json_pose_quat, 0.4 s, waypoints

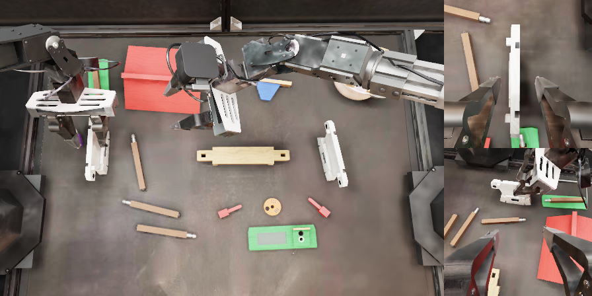R 179 86 186, -17 83 -52, 98 21 1, 51. L 150 270 72, -49 -2 -87, -1 100 -1, 40. Camera 4 -1 705, 20 1 -98, -1 -100 -1
{"right": {"position": [0.179, 0.086, 0.186], "rotation": [0.377, -0.545, -0.681, -0.311], "gripper": 0.051}, "left": {"position": [0.150, 0.270, 0.072], "rotation": [0.252, 0.005, -0.968, 0.007], "gripper": 0.040}}

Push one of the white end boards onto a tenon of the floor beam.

{"right": {"rotation": [0.377, -0.545, -0.682, -0.311], "gripper": 0.052}, "left": {"position": [0.148, 0.269, 0.069], "rotation": [0.257, -0.001, -0.966, 0.004]}}
